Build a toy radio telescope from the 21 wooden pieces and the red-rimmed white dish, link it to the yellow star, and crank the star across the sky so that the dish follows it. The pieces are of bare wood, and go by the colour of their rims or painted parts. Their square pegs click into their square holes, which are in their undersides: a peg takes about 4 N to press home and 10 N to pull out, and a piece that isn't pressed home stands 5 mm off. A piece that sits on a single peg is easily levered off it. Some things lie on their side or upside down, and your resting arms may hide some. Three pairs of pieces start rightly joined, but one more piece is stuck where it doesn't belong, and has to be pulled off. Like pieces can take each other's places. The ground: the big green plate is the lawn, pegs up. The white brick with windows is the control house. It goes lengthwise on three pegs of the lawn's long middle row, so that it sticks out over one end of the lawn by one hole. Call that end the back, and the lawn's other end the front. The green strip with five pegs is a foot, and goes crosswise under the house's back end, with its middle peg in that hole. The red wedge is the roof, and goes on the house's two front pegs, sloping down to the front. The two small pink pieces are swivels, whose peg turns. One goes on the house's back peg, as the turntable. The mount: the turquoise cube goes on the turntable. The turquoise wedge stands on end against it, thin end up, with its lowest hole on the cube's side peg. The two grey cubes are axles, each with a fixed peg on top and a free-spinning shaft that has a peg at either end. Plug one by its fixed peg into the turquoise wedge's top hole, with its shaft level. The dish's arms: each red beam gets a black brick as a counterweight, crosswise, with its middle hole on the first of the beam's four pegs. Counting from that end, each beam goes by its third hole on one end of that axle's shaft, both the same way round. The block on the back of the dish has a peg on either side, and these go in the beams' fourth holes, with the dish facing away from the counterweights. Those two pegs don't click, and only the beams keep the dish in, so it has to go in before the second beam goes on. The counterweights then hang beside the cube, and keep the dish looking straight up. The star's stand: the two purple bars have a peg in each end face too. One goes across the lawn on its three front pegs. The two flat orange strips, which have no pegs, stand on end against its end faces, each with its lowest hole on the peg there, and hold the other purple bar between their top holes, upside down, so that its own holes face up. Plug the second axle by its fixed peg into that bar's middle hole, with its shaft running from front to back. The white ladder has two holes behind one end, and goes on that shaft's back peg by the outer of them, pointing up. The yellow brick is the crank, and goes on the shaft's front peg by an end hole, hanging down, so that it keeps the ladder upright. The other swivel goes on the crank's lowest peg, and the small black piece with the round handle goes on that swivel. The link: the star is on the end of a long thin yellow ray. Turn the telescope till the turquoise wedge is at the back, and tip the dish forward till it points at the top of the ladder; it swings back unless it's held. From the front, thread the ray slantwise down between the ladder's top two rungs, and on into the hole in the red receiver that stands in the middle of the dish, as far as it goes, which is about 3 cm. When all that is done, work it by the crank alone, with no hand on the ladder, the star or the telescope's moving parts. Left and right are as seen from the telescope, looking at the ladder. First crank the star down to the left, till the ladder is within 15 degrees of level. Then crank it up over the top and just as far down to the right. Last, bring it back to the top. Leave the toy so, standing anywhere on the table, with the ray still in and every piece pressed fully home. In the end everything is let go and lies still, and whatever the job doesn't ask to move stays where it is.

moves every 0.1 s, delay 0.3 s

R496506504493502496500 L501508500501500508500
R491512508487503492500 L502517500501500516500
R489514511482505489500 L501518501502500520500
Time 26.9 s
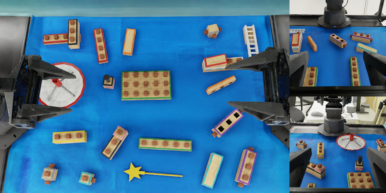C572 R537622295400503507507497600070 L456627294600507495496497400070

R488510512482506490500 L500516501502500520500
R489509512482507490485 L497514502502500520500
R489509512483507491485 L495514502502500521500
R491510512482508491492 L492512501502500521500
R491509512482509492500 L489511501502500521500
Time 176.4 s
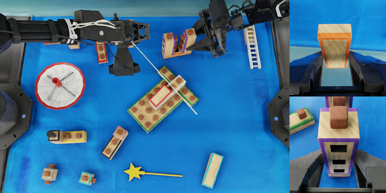C572 R528685353415551485483501599031 L482679362505587549401512490031

L508464499497482486490
L508466499497481486490
L508466498497481485490
L507469498497482486490
L507471498497482486490
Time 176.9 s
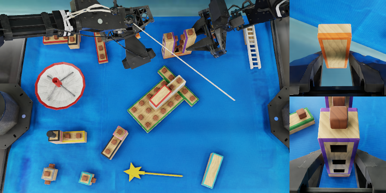C572 R528685353415551485483501599031 L485669361506588547410525464031

L508474498497482486490
L508476498496482485490
L509478498496482485490
L508481499496481486490
L508482500497481486490
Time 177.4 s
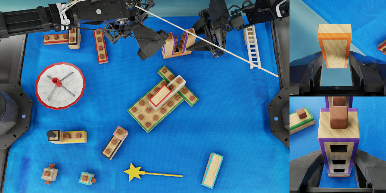C572 R528685353415551485483501599031 L487663360508590544430536438031

L508484501497481487490
L509486500496481487490
L509488500496481487490
L509491500495482488490
L508493500495482488490
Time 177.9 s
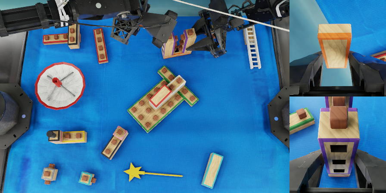C572 R528685353415551485483501599031 L491658359512590541459542419031

L508493500495481489490
L509492501495481489490
L509493501495481489490
L509493501495481488490
L508493501495481488490
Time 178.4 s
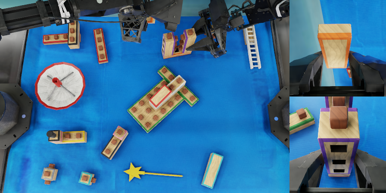C572 R528685353415551485483501599031 L494656359514591539492540409031

L508493502495481489490
L509491502495481489490
L508492501494481489490
L508492501494482489490
L508492502494481489490
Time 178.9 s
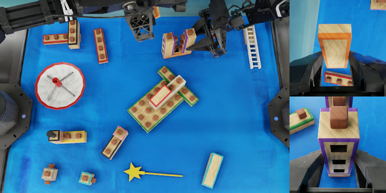C572 R528685353415551485483501599031 L497655358517592536526531409031

L509491501494481489490
L508491501494481490490
L508491502494481490490
L508492502494481490490
L508491502494482490490
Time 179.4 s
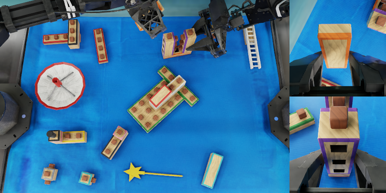C572 R528685353415551485483501599031 L500653358520592532556516419031

L508491502494482490490
L508491502494481490490
L508490501494481490490
L508490502494481490490
L508490502493482490490
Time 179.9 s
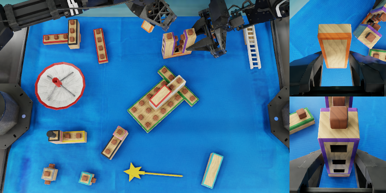C572 R528685353415551485483501599031 L503651357524593529581498441031

L507490502493482490490
L507490502493481490490
L507490501493481491490
L507490501493482491490
L507490501493482491490
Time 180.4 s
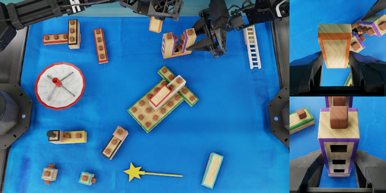C572 R528685353415551485483501599031 L506649357527593526593481470031

L507490502493482491490
L507490502493482491490
L507490502492482491490
L507490502492482492490
L507490502492481492490
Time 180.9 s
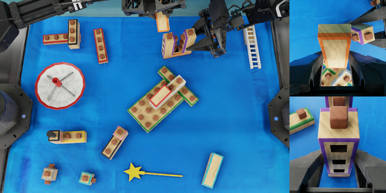C572 R528685353415551485483501599031 L508647356530592524595469498031

L507489501492482492490
L507490501492482492490
L506490501492482492490
L506489501491482492490
L506490501491482492490
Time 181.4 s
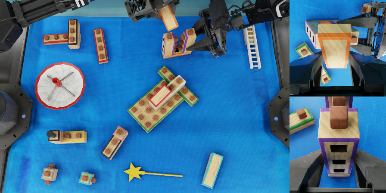C572 R528685353415551485483501599031 L511645356534592521587461531031

L507490501491482492490
L506490501491482492490
L507490501491482492490
L507493501491482493490
L507494501491482493490
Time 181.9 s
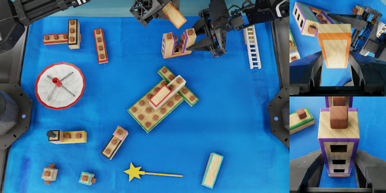C572 R528685353415551485483501599031 L513643355537591518569460560031

L507496501490483492490
L507498501490483492490
L507502501491483493490
L506506501491485494490
L504507500493489496490
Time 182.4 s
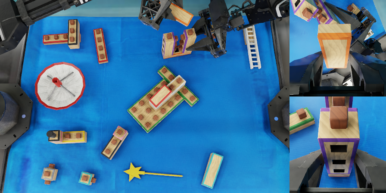C572 R528685353415551485483501599031 L516643354542590515544466583031

L502508500494491497490
L502508500494491497490
L502508500494491497490
L502508501494491497490
L500505501496494498490
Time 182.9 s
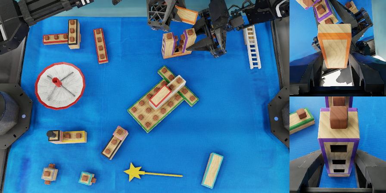C572 R528685353415551485483501599031 L519646354545588513523474594031

L499503502
L499502501
L498501501
L498500501
L498500501
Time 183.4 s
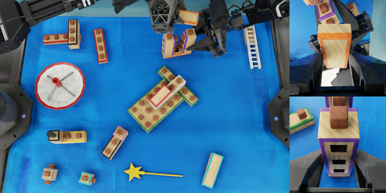C572 R528685353415551485483501599031 L519647353546588512517478596031

L499500502
hold
hold
hold
hold
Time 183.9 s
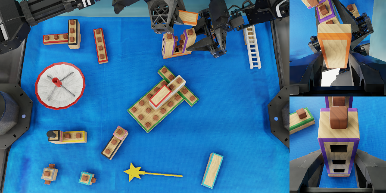C572 R528685353415551485483501599031 L519648354546588512517478596031

L500498499
L500498499
L500497500
L500497499
L500497500
L500497500
L500497500
L500498500
L500498500
L500498500
L500498500
L500498500
L500498500
L500498500
L500498500
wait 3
L502505500496494498490
L505511499492488496490
L505517497489484496490
L505521497488483496490
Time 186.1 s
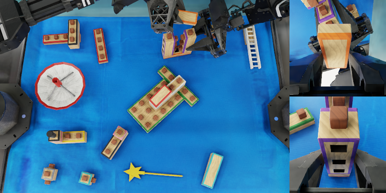C572 R528685353415551485483501599031 L519648354547588512514479597031

L504523498488484497490
L503524499490487498490
L502525498492490499490
L501522499494494500490
L500522499496497501490
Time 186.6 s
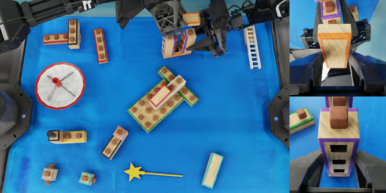C572 R528685353415551485483501599031 L521653353551585511488495599031

L499522500497498502490
L499523500498499502490
L499524500498499503490
L499525500498499503490
L499525500498499503490
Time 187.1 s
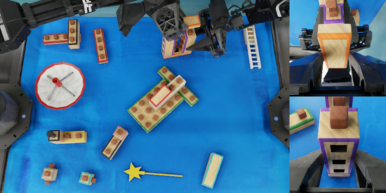C572 R528685353415551485483501599031 L522656353552585511484497599031

L499523500498499503490
L499520499498499503490
L499518499498499503490
L499518499498500503490
L499518499498500503490
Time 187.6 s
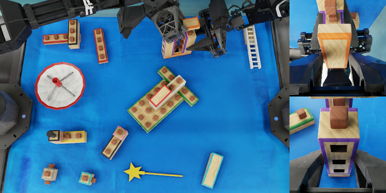C572 R528685353415551485483501599031 L522658353552584511484497599031

L499518499498500503490
L499513499
L499507499
L500504500
L500502500
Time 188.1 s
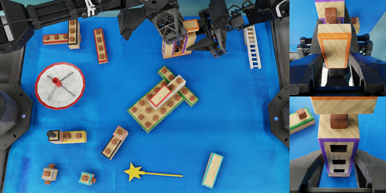C572 R528685353415551485483501599031 L521661353550586510484498599031

hold
hold
hold
L500495498499499500490
L501490495
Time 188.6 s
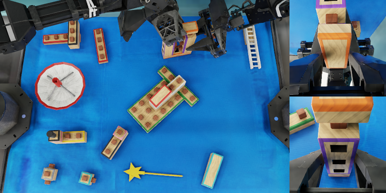C572 R528685353415551485483501599031 L521662353550586510483499599031

L502492496
L503496496
L504494498
L503497498
L503500497
L502501496
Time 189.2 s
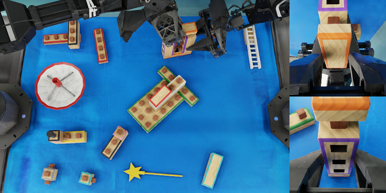C572 R528685353415551485483501599031 L521663352549587509482500598031

L502501496
L501501496
L501500496
L501500496
L501499496
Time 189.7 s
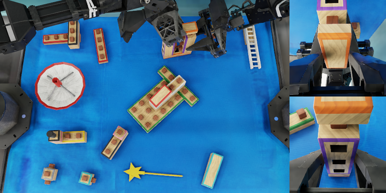C572 R528685353415551485483501599031 L521663353550586510482499598031

L501499496
L501499497
L501499498
hold
hold
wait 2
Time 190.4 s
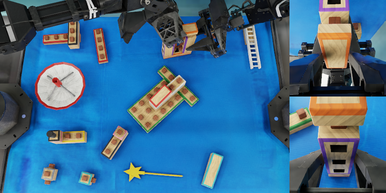C572 R528685353415551485483501599031 L521663352550586509483499598031

L500500500
L500502500500499500490
L500502501
L500502501
L500502501
L500503500
L500503500
L500503500
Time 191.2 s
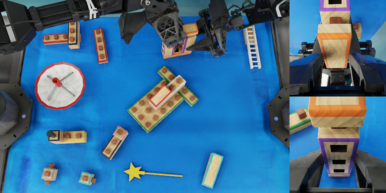C572 R528685353415551485483501599031 L522663352550586510482500598031

L499505501
L499506501
L499505501
L499504501
L500503501
L500503501
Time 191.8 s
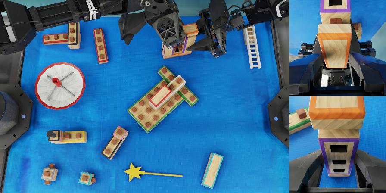C572 R528685353415551485483501599031 L522664352550586510482499598031

L500502500
L500502501
L500502500
L500502500
L500502500
L500502500
L499504501
L499507502
L498509502
L496511502499500502490
L495508502
L494511502499500503490
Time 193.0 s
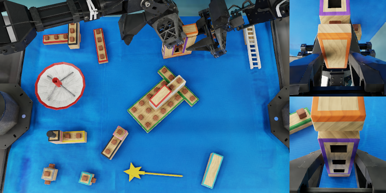C572 R528685353415551485483501599031 L522666352550586510482499598031

L494513501499500503490
L493515501499500504490
L493517501499501504490
L492517501499501504490
L492518501499500505490
L491519501499501505490
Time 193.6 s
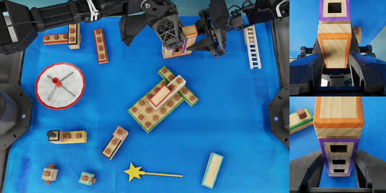C572 R528685353415551485483501599031 L521667352550586510482500598031

L489521501499501506490
L488524500499501507490
L487526500499501508490
L486528499499501509490
L484531500499501510490
L484531500499501510490
L500500500500500500490
hold
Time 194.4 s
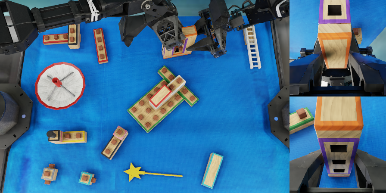C572 R528685353415551485483501598031 L521667352550586510482499598031

L498504501
L497506500
L498505499
L498505499
L498505499500500502514
L498505499500500501514
L498505500500500501511
L500497500
L501495501
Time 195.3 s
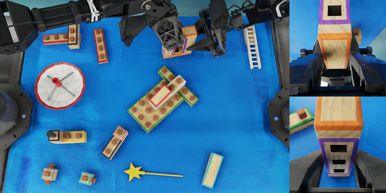C572 R528685353415551485483501599031 L521669352548587510482499598041

L501495501
L501495501
L500493500
L498491500
L496488500
L494482500
L492477499
L490474500
L488471500
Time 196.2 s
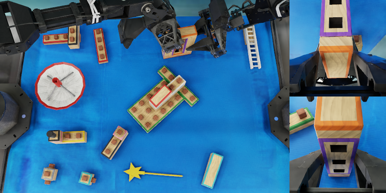C572 R528685353415551485483501599031 L519669351547588509482499598043

L486469501
L482468493504506499500
L478469486509512499500
L474470481512517499500
L474472477513519499500
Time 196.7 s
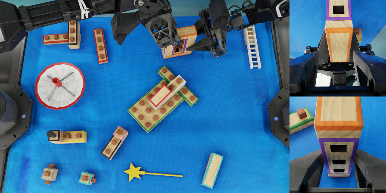C572 R528685353415551485483501599031 L514659349548587509486497599043

L473475475513519499500
L472478475512519499500
R500495500 L470480476513519499500
R500491500 L470483476513518499500
R499479499 L469486477513518500500
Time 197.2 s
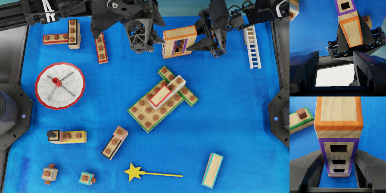C572 R528685353415551485483501599031 L503649340551585511512480597043

R498467500502498501490 L468489477513519500500
R493456497503494502490 L470493481512517500500
R487451495505491503490 L474495484511515500500
R484451494506490504490 L478498486510513501500
R484451489506488503490 L478500486509513501500
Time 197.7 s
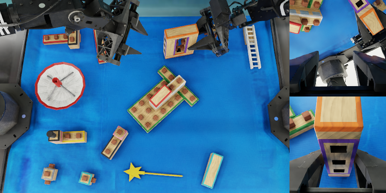C572 R529680352417553482482505598031 L490642331555582512537463585043

R484450486507487502490 L478501487510513500500
R485451486507487502490 L479502488509512500500
R486451484509486501490 L478503488510513501500
R488451482510485499490 L476505487511514501500
R489455483509487499490 L479506489509512501500
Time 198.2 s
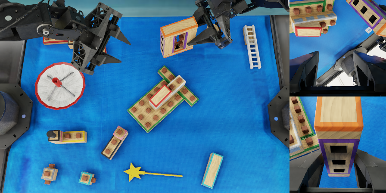C572 R524665347422555471466502594031 L480641325558580513552451570043

R490458482511485498490 L476508488510514501500
R492459480513484497490 L472510486513516502500
R491463478515482496490 L469513485514518502500
R491469478516482496490 L468515485514519502500
R490477480516482497490 L468518487514518502500
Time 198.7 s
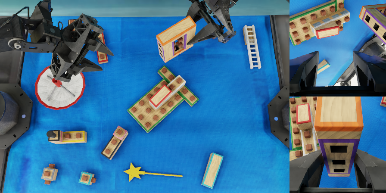C572 R522651338436567462445495583031 L467641318562578513566440546043

R489481483516482499490 L469520487514517502500
R488485483515481499490 L476519489512515502500
R487488484515481499490 L481517492510513502500
R487491485515481499490 L489513496506508502500
R486492486515481499490 L496509499503503502500
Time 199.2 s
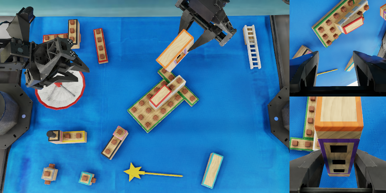C572 R520647330453580462426487566031 L454646312565575512573434518043

R486492486515481499490 L501507500
R486492486514481499490 L502507501
R486491487514481500490 L502508501500501503500
R486490487514481500490 L502508501500501503500
R485489488515482500490 L501506500
